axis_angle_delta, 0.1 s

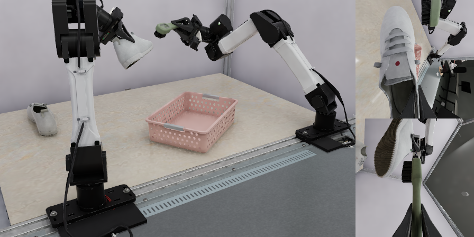R 453 -82 325, -3 95 32, -45 -30 84, 14. L 322 142 318, -7 -78 -62, -47 -52 71, 6. Camera -721 591 555, 79 -46 -40, -51 -86 0

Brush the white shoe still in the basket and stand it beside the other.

right position: -0.3 -0.1 0.2; rotation: -0.29 -0.95 0.06 0.9; gripper: 0.0
left position: 0.0 0.4 -0.3; rotation: 0.78 0.33 0.53 2.0; gripper: 0.0
